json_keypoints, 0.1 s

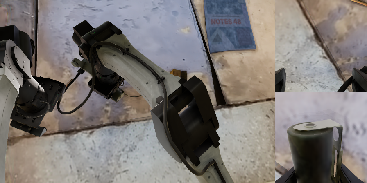R 396 84 56, -3 4 -100, 77 -63 -5, 44. L 302 228 163, 1 0 -100, 90 -43 0, 79. Camera 99 34 707, 40 -4 -92, -11 -99 0
{"right": {"points": [398.9, 79.0, 176.3, 370.8, 104.6, 58.0, 420.6, 63.8, 54.9]}, "left": {"points": [301.4, 227.5, 282.7, 346.8, 206.7, 162.8, 257.2, 249.0, 162.5]}}

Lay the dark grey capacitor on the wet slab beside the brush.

{"right": {"points": [400.6, 80.5, 159.1, 391.4, 86.9, 39.2, 406.6, 74.0, 39.0]}, "left": {"points": [287.3, 237.2, 284.5, 331.0, 215.8, 164.0, 240.9, 259.1, 165.1]}}
